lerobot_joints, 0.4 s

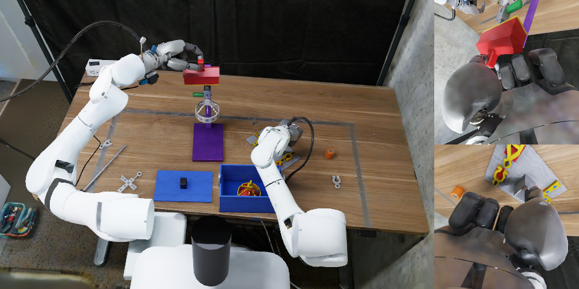R joints -42 -6 -26 -99 -97 -55 59, 589 -182 83, 26 22 -94, -66 75 -1, 56, tips 5 -128 241, 9 -198 245, 17 -136 140, 37 -141 133, 51 -143 120. L joints 20 58 14 -127 -16 38 -32, 573 114 465, 10 -76 -64, 99 13 0, 17, tips -34 150 235, -33 174 236, -8 145 143, 13 145 141, 30 153 122. Camera -339 -14 1292, 59 5 -81, 9 -100 1
{"right_j1.pos": -42.2, "right_j2.pos": -6.2, "right_j3.pos": -26.5, "right_j4.pos": -99.1, "right_j5.pos": -97.3, "right_j6.pos": -55.4, "right_j7.pos": 58.8, "right_grip.pos": 59, "right_thumb_x.pos": 5.4, "right_thumb_y.pos": -127.7, "right_thumb_z.pos": 241.3, "right_index_x.pos": 9.4, "right_index_y.pos": -198.4, "right_index_z.pos": 244.9, "right_middle_x.pos": 16.8, "right_middle_y.pos": -136.0, "right_middle_z.pos": 139.7, "right_ring_x.pos": 36.6, "right_ring_y.pos": -140.5, "right_ring_z.pos": 132.6, "right_little_x.pos": 51.0, "right_little_y.pos": -143.0, "right_little_z.pos": 119.8, "left_j1.pos": 20.4, "left_j2.pos": 58.2, "left_j3.pos": 13.7, "left_j4.pos": -126.8, "left_j5.pos": -16.2, "left_j6.pos": 37.6, "left_j7.pos": -32.0, "left_grip.pos": 18, "left_thumb_x.pos": -33.9, "left_thumb_y.pos": 149.6, "left_thumb_z.pos": 235.3, "left_index_x.pos": -32.6, "left_index_y.pos": 174.1, "left_index_z.pos": 236.4, "left_middle_x.pos": -7.9, "left_middle_y.pos": 144.7, "left_middle_z.pos": 142.7, "left_ring_x.pos": 12.5, "left_ring_y.pos": 144.7, "left_ring_z.pos": 140.7, "left_little_x.pos": 29.7, "left_little_y.pos": 152.7, "left_little_z.pos": 122.1}

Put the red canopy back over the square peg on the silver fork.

{"right_j1.pos": -42.2, "right_j2.pos": -6.2, "right_j3.pos": -26.5, "right_j4.pos": -99.1, "right_j5.pos": -97.3, "right_j6.pos": -55.4, "right_j7.pos": 58.8, "right_grip.pos": 61, "right_thumb_x.pos": 5.7, "right_thumb_y.pos": -128.4, "right_thumb_z.pos": 241.2, "right_index_x.pos": 9.4, "right_index_y.pos": -198.3, "right_index_z.pos": 244.9, "right_middle_x.pos": 16.8, "right_middle_y.pos": -136.0, "right_middle_z.pos": 139.6, "right_ring_x.pos": 36.6, "right_ring_y.pos": -140.5, "right_ring_z.pos": 132.6, "right_little_x.pos": 51.0, "right_little_y.pos": -143.0, "right_little_z.pos": 119.8, "left_j1.pos": 21.2, "left_j2.pos": 58.0, "left_j3.pos": 17.3, "left_j4.pos": -127.1, "left_j5.pos": -15.6, "left_j6.pos": 35.6, "left_j7.pos": -28.7, "left_grip.pos": 0, "left_thumb_x.pos": -34.0, "left_thumb_y.pos": 149.6, "left_thumb_z.pos": 235.3, "left_index_x.pos": -32.6, "left_index_y.pos": 174.1, "left_index_z.pos": 236.4, "left_middle_x.pos": -7.9, "left_middle_y.pos": 144.7, "left_middle_z.pos": 142.7, "left_ring_x.pos": 12.6, "left_ring_y.pos": 144.7, "left_ring_z.pos": 140.8, "left_little_x.pos": 29.7, "left_little_y.pos": 152.7, "left_little_z.pos": 122.1}
